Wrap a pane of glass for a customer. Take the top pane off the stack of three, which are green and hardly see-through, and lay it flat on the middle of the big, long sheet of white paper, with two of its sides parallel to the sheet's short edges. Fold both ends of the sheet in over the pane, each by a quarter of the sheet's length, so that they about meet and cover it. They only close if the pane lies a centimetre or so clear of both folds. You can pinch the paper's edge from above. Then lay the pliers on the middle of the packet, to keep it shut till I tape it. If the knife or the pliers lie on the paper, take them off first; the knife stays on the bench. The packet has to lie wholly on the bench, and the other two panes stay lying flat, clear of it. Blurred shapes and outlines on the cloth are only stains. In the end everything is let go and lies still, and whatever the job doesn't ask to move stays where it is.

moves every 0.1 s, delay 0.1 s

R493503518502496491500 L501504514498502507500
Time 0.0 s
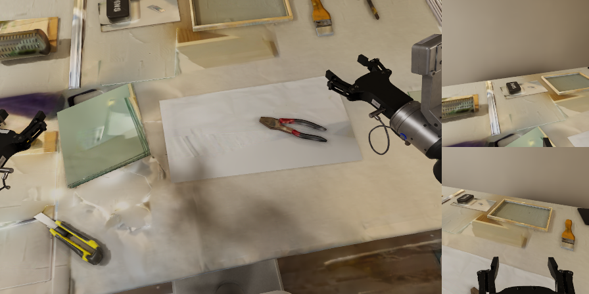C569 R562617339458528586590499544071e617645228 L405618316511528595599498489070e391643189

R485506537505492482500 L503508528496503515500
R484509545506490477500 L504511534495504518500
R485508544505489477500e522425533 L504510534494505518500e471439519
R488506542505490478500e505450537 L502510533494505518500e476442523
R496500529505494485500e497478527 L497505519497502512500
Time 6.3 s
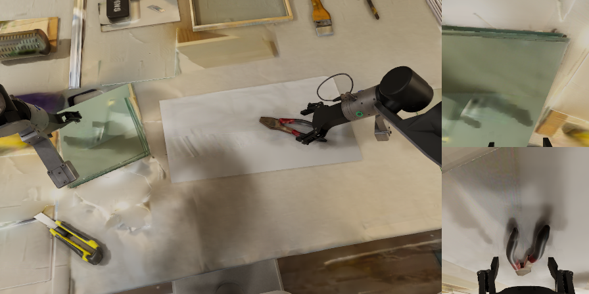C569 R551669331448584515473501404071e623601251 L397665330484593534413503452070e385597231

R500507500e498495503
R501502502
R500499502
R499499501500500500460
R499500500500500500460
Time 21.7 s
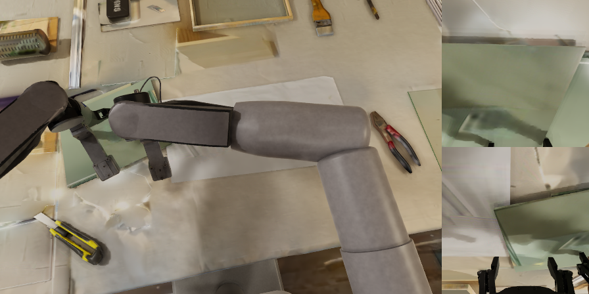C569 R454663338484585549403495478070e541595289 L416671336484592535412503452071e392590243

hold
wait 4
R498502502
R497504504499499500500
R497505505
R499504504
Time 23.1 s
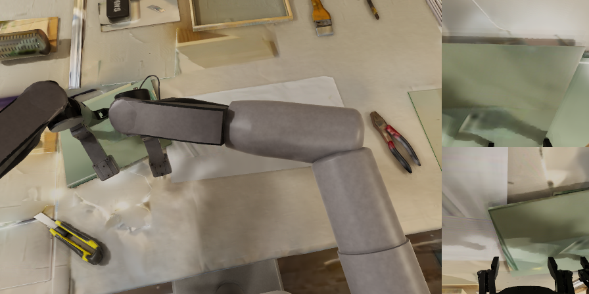C569 R452667341483586548403495475070e539595288 L416671336484592535412503452071e392589243

R500500500
R500500500 L500500500
hold
hold
R498500500
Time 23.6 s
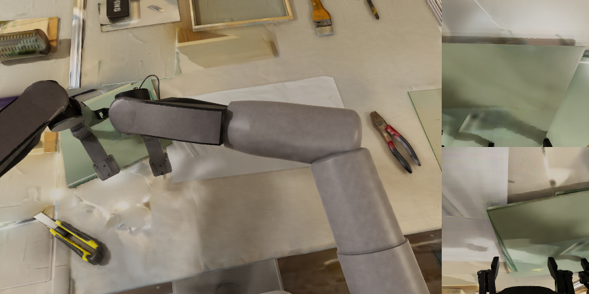C569 R452667341483586548403495475070e538595288 L416671336484592535412503452071e393588243

R496500499 L500500500500500499500
R495501498 L501500500
R495501497500500501500 L501501500501500499500
R497500498
R498500499
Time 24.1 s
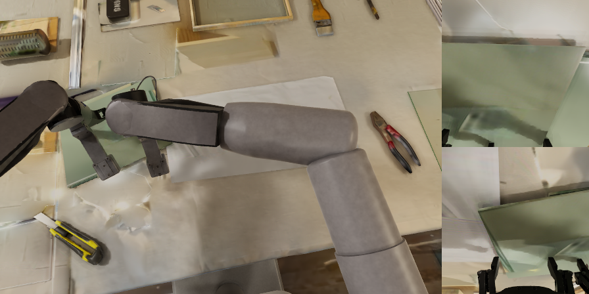C569 R450668341482586548403494475070e537596288 L416671336485592535412504452071e393588243

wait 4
R502499502
R504500504
R506500506
R506500505
R504502503
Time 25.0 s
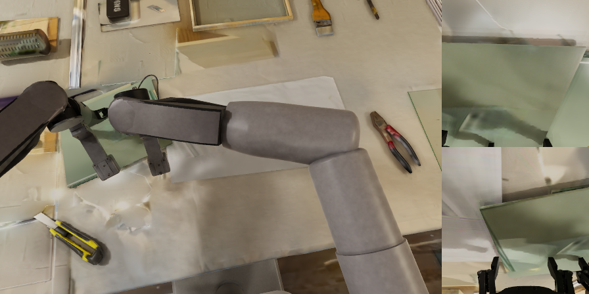C569 R451667342482586548403494475070e538596288 L416671336485592535412504452071e393588243

R502504501
R501505500
R501505500
R501504500
R501504500
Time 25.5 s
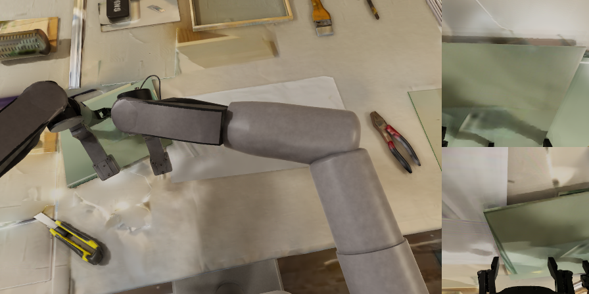C569 R451669342482586548403494474070e538597288 L416671336485592535412504452071e393588243

R501504500
R501505500
R500505500
R500505500
R501506499
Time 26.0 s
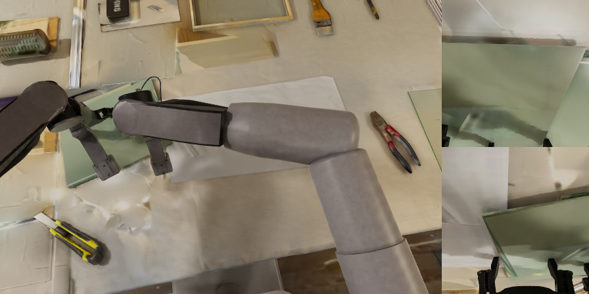C569 R451670343482585549404494474070e538597288 L416671336485592535412504452071e393588243

R500500500
R500500500500500500500
hold
hold
R499501499
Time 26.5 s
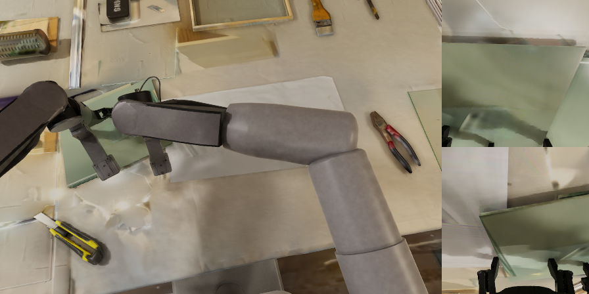C569 R451670343481585549404493475070e538597288 L416671336485592535412504452071e392588243

R497502498
R495502498
R494502497499500501500
R495502496
R496502496
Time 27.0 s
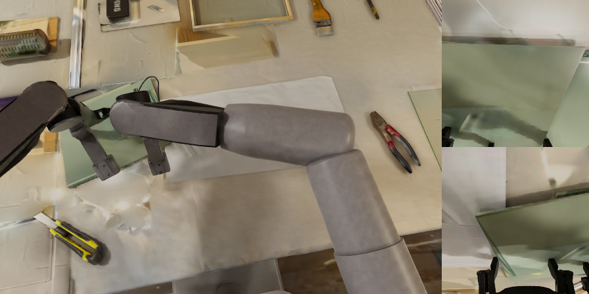C569 R450670343482585549403494475071e537598288 L416671336485592536413504452071e392588243

R496502495
R496502495
R496502495
R496502495
R496502495
R496502495
R495501495499499502500 L502500500500500499500
R492501494498499503500 L505500501500500498500
R491501494498499503500 L507500501
R490500493498499504500 L509500501501501498500
R490500493498498503500 L510500501
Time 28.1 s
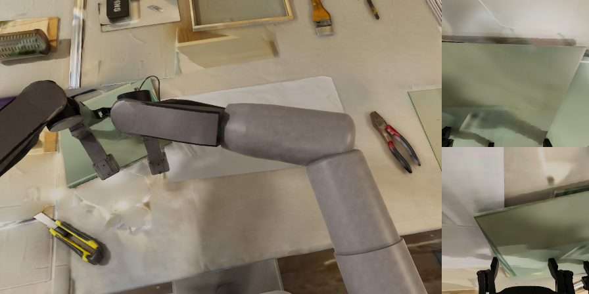C569 R450670344481585549403492476071e537598288 L416671336485592536413505451071e392588243

R490501492498498502500 L511500501
R490499492499498502500 L512499501
R490498491 L512497501
R490494491499498502500 L513493501
R490490491498498502500 L513489501500502497500
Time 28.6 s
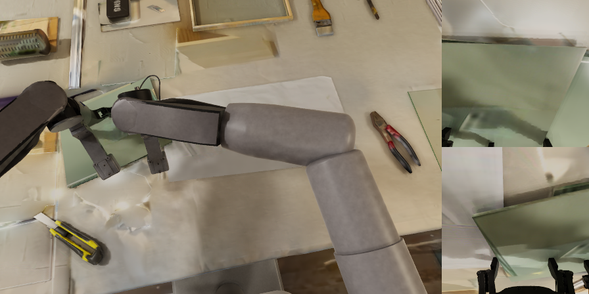C569 R450670344480585549403491477071e537597288 L416671336484592535413504450071e393588243

R493484491499498502500 L516483503501502497500
R495479493499498502500 L518477505502502498500
R501477493499498502500 L524474506502502498500
R506477493499498503500 L529474505502502498500
R501484493499498503500 L525481505502502498500
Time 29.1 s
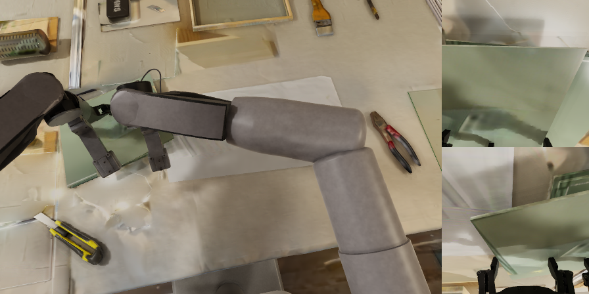C569 R454663344481585548403491476071e540594288 L420664335484593534414504450071e393586243

R494492493499498502500 L517488505502503498500e504491502
R490497491499498502500 L513493504502503497500e503493501
R489497491499498502500 L513494504502502497500
R489497491499498502500 L513494504502502498500
R489497491499498502500 L513494504502502498500
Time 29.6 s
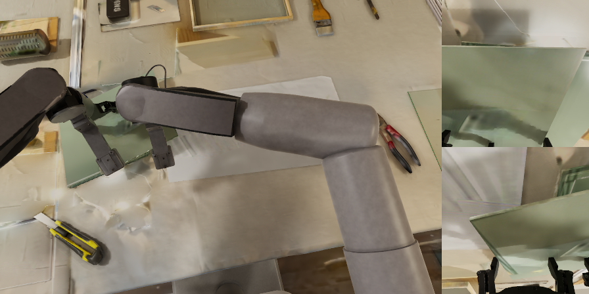C569 R455661344481585549403492477071e543593289 L421663335485593534413504450071e394584243

R489497491499498503500 L513493504502502498500
R489497491499498503500 L513493504502502498500
R489497491499497502500 L513493504502502498500
R489497491499497502500 L513494504502503498500
R489497491499497502500 L513494504502503498500
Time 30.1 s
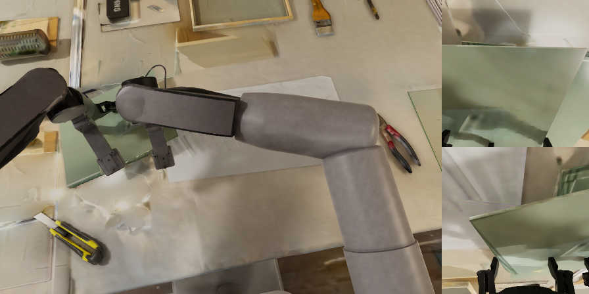C569 R455661344481585549403492477071e544593289 L421663335484593534414504450071e395583244

R489497491499498503500 L513494504502502498500
R504496491499499503500 L527491505502503497500
R519495491 L542489505501505497500
R521494493499500502500 L544489505502505498500
R522495493 L544489506502505498500
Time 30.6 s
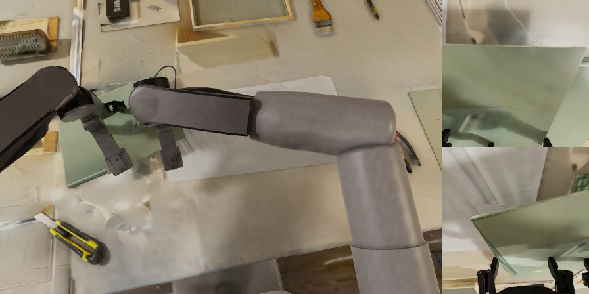C569 R463661343482585549403491479071e551591290 L429662336485593535413504451071e397582246

R525496492499500502500 L547489504502505498500
R522496494e524487498 L544489505502505497500e516486511
R522496494499501502500e524485497 L544491504502505497500e518485511
R524495494 L545491505502505498500
R521496494500500502500 L543492504502505498500
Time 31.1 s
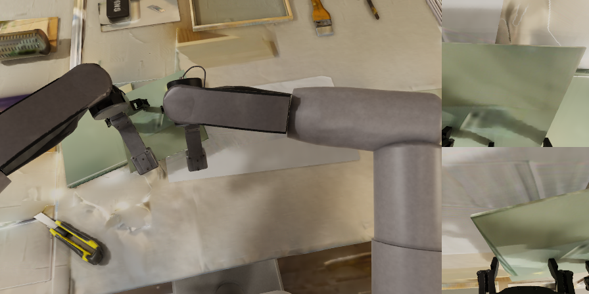C569 R479660342484586549402491483071e565588289 L445661336486593535411504455071e405578252

R521497494500500502500 L543492504502505498500
R525498494500500502500 L548493504501505497500
R523499495499500502500 L545493504501505497500e522489512
R523499495499501502500e524491492 L544492504502504497500e523487510
R525498494e526491490 L545491505503504498500
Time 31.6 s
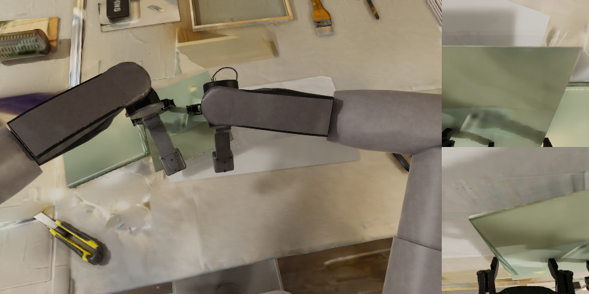C569 R494661342485586549401491487071e578587286 L460661336488593535409504459071e414576257

R522498494500500502500 L542492505502505498500
R523499495500500502500 L543492505502505497500
R525500494500500502500 L546493504502504497500
R521500495499500502500 L543493504502504497500e525492508
R521501495499500502500 L543495503502504497500e527492508
